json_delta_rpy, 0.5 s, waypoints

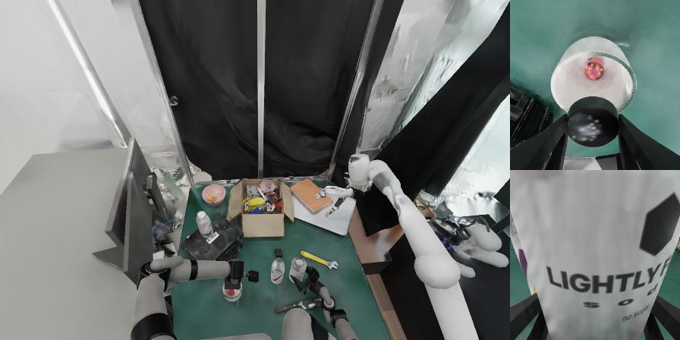R 374 -272 109, 74 66 -11, 66 -75 1, 66. L 336 33 141, 0 15 -99, -100 7 1, 41. Camera -60 -65 1280, 69 -4 -72, -8 -100 -2

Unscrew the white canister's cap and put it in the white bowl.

{"right": {"position": {"x": 13.1, "y": -4.8, "z": -0.1}, "rotation": {"roll": 0.0, "pitch": 0.0, "yaw": -0.6}, "grip": 0.60}, "left": {"position": {"x": -0.6, "y": -0.1, "z": -0.1}, "grip": 0.33}}
